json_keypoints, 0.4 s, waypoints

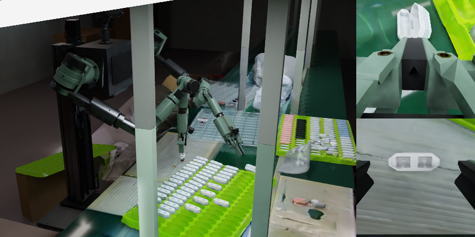R 369 -47 60, 1 1 -100, 19 -98 0, 73. L 636 13 56, 61 -38 -69, -46 -88 8, 0. Camera 938 -1677 846, -32 88 -34, 94 34 0
{"right": {"points": [367.8, -47.7, 180.3, 359.9, -1.3, 60.5, 377.4, -92.8, 60.2]}, "left": {"points": [562.8, 59.1, 139.0, 631.5, 4.6, 56.5, 640.8, 22.3, 55.0]}}

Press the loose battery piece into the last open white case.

{"right": {"points": [366.4, -43.8, 178.1, 358.0, 3.3, 58.2, 375.6, -90.4, 58.0]}, "left": {"points": [565.7, 61.4, 135.7, 634.3, 6.8, 53.2, 643.6, 24.4, 51.7]}}
